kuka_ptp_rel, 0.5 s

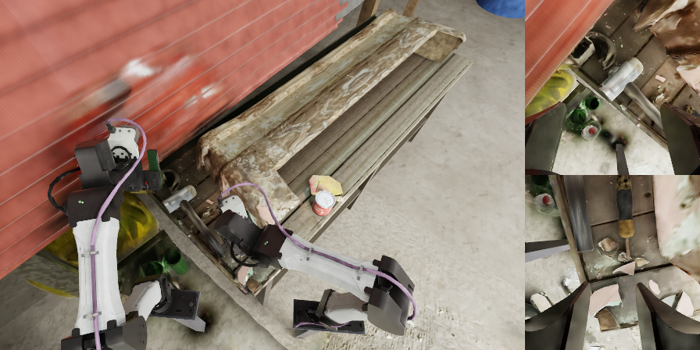R joints 67 77 59 -35 18 24, 167 38 157, 52 40 -76, 60 -80 -1, 41. L joints 17 58 74 -52 13 8, 273 297 312, 82 1 -57, 3 -100 2, 87. Camera -126 -36 965, 54 2 -84, 7 -100 3

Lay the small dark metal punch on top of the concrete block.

R: PTP_REL {A1 -3.81, A2 6.61, A3 -5.99, A4 14.70, A5 -3.49, A6 -5.49}
R: GRIP(40.3)
